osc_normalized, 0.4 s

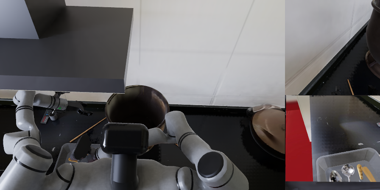R 195 240 79, 13 63 -76, 98 -21 -1, 34. L 489 256 128, 43 -58 -70, -80 -59 0, 66. Camera -202 -34 930, 71 -1 -70, 2 -100 3

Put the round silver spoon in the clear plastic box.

[-0.011, -0.068, 0.125, -0.011, -0.001, -0.008, -0.61, 0.000, 0.000, 0.000, 0.000, 0.000, 0.000, -1.00]
